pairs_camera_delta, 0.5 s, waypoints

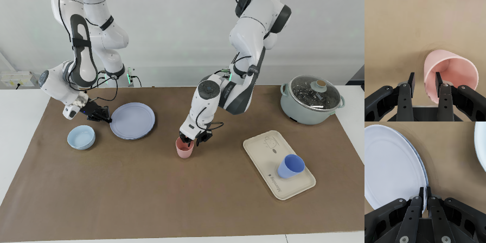R -369 -6 1040, 46 46 76, -88 33 33, 8. L 48 98 914, -10 58 81, -99 3 -14, 36. Camera 892, 1 -57 -82

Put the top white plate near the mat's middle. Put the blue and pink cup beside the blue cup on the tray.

R: position x=+1 y=+1 z=+4 rotation rx=-0.2 ry=+0.0 rz=+0.0 grip=+1 | L: position x=+1 y=+0 z=+1 rotation rx=+0.4 ry=+0.1 rz=-0.1 grip=+1
